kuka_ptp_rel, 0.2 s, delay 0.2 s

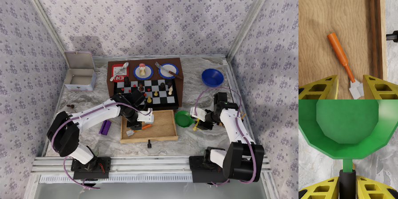R joints -7 66 41 -59 -24 -78, 191 -262 91, 14 39 -91, 95 -31 1, 16. L joints -48 89 63 -52 15 43, 182 51 105, -6 -32 -95, -100 2 5, 25. Camera -171 -6 974, 50 1 -86, -1 -100 -1

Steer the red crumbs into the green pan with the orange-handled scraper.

R: GRIP(0.0)
L: PTP_REL {A1 -4.17, A2 13.93, A3 12.30, A4 -5.98, A5 -5.47, A6 -6.37}
L: GRIP(25.7)
